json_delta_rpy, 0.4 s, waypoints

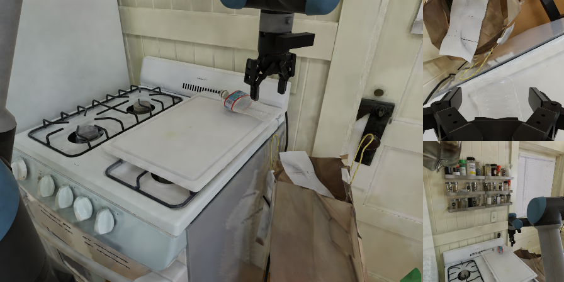R 607 -191 126, 0 0 -100, -78 62 0, 81. Camera -89 -296 394, 80 30 -51, 35 -94 0

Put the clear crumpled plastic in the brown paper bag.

{"arm": {"position": {"x": 12.5, "y": 30.0, "z": -6.0}, "rotation": {"roll": -0.2, "pitch": -0.3, "yaw": 7.9}, "grip": 1.00}}
